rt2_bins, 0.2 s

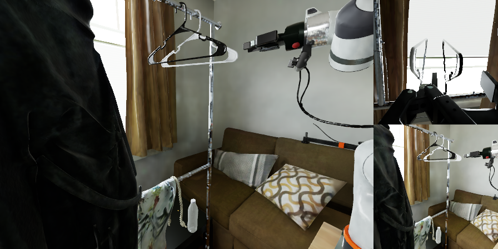R 374 17 986, 93 35 -7, -36 93 -3, 60. Camera 12 559 819, 79 -58 -18, -59 -81 -1

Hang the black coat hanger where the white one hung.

0 127 133 129 128 127 128 82
